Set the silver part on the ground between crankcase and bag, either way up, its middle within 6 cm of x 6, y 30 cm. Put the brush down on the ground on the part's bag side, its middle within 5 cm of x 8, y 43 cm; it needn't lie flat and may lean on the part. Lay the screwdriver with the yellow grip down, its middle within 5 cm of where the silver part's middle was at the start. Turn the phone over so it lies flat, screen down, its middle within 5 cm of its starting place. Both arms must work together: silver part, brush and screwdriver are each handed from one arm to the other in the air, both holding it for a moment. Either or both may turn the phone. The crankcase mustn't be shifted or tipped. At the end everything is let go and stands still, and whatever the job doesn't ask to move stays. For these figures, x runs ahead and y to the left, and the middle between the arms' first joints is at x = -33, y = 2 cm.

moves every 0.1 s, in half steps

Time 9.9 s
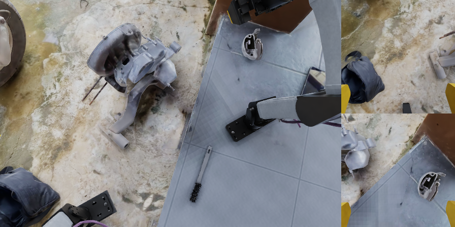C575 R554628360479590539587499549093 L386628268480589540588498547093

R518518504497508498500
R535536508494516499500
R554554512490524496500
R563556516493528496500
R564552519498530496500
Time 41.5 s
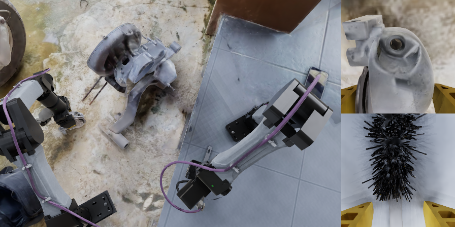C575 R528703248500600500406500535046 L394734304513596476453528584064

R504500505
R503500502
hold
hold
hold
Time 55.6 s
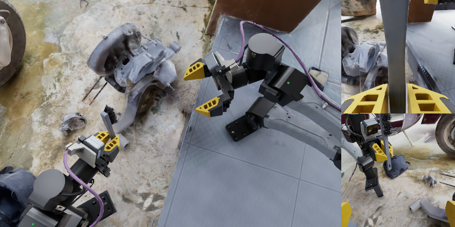C575 R515634301405517472476523594092 L464646275553528580584495446014

R555556548484544462500 L441592489459488517490
R557554545484544462500 L441584489460488515490
R557554540485544464500 L441578489460488515490
R558552539485544464500 L444574491459488512490
R560550535486544465500 L444572491460488511490
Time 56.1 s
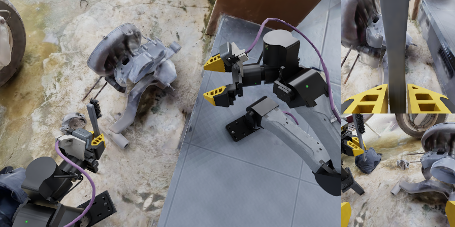C575 R525640312406533502513531594092 L450657278537546581592494462015

R561548534485542467500 L445572489459488510490
R563546532485542467500 L446568488460488508490
R564544530485542467500 L448564489461488506490
R566544527484540469500 L446564488462488504490
R567542525484540469500 L447564486460490503490
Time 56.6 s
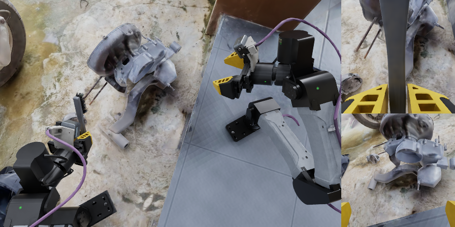C575 R537644322418549530548530582092 L436666280521562575597494478015

R570544525481540469500 L447562486461490502490
R567542521479538470500 L450558485462490500490
R570542520479538470500 L451558484463492498490
R569540517478538472500 L452558482463492498490
R575538516478538472500 L448558482464492497490
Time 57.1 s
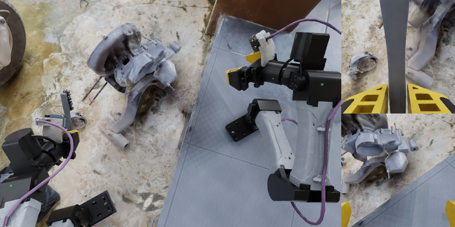C575 R552649329441564549576524560092 L422675282510576564599495491015

R578536515476538473500 L448558482463490496490
R584536513476538473500 L443560481461490494490
R586534509475538475500 L442562480461490494490
R557528500480522483500 L465548476468494494490
R557526496481520486500 L465550473468494494490
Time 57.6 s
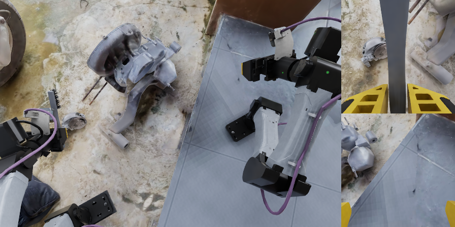C575 R568652333467576557593515534092 L409682284505585553600494501015

R564526495481524486500 L458554473468492494490
R557522496481522488500 L460552473468492494490
R560522495480520490500 L455558470467492493490
R565522494479522492500 L453558473468492494490
R563520494481522493500 L458554473468492494490
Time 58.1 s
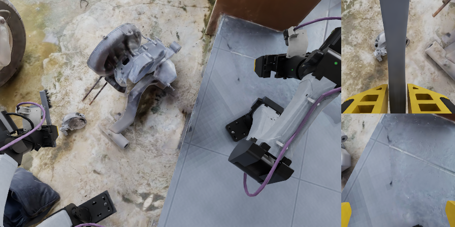C575 R582654334486582556599508512092 L397690286501590543600495508015

R566520492480522494500 L455560470468492494490
R572518491483522494500 L454560471468492494490
R581518492484524492500 L447564472467490493490
R585520492485522493500 L445568471467490493490
R587518493488520493500 L448572470467490493490
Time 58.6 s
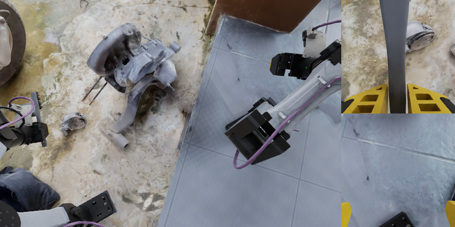C575 R596657332499588548599505492092 L383699287498595532599497515015

R596516494489522491500 L448574470467490493490
R572512498494514491500 L468560468470494491490
R573514496495512492500 L471562468470494491490
R578516492495514492500 L470568465470494491490
R592520489494518494500 L464582463467492489490
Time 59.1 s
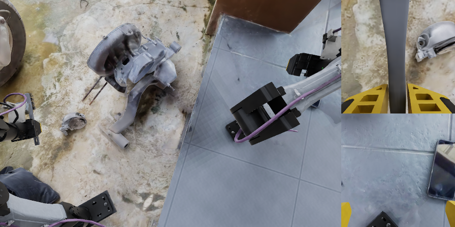C575 R611659330509590543597501476092 L371708289495597523598500520015

R574518494496512495500 L480572457470492488490
R573522493499510494500 L489570458470494488490
R576526491499510494500 L492568460470496488490
R584530486499512494500 L492576464471496486490
R569528491498510496500 L503568454472496485490
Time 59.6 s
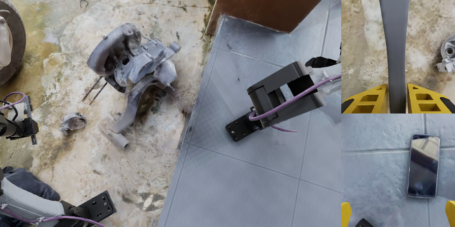C575 R625664327514591539594500465092 L363719290494599515597502524015

R559528492499506497500 L516550448474496486490
R549526493501504498500 L522532453478498486490
R545530493500504500500 L525524457481498486490
R538530496502502501500 L528524456481498486490
R530526497502502501500 L531528454479500485490
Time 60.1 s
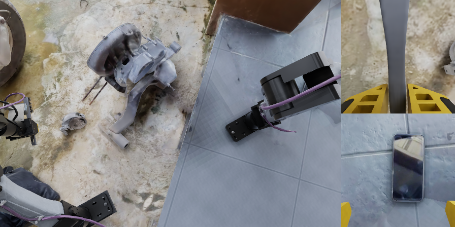C575 R634668325518591538592499460092 L361721290494599514597503525015

R524526496 L532528452479498485490
R518526497 L532528452479498485490
R515526498500500504500 L529524457481500486490
R513528499501500506500 L527516460484500488490
R513528499500500507500 L524510470487500490490
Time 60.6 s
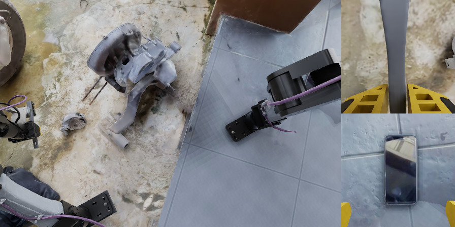C575 R638670325519591538591498458092 L363723286497600508597501525015

R509524496501500506500 L518506478491500492490
R506522499501500506500 L514504485494500494490
R502516501 L511504490
R499518502501498506500 L506504494
R497518501500498507500 L505504496
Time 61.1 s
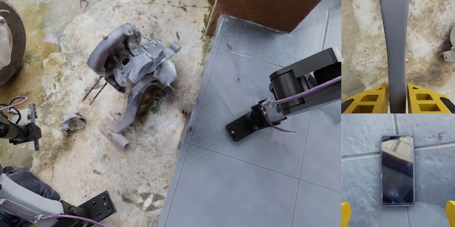C575 R639671324519591537590498457092 L364724285499600505597499525015

R496518500500498507500 L505504496
R496516500501498506500 L504504498
R496510500
R494508501
R493508503
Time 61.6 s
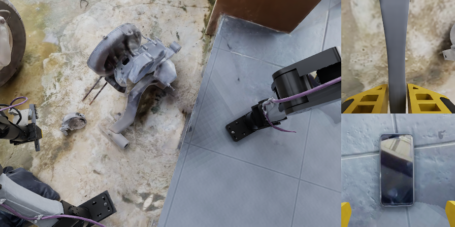C575 R640672324518591537591499458092 L365724284500600505597499525015

R492508502
R492508502
R493506500
R496504500
hold
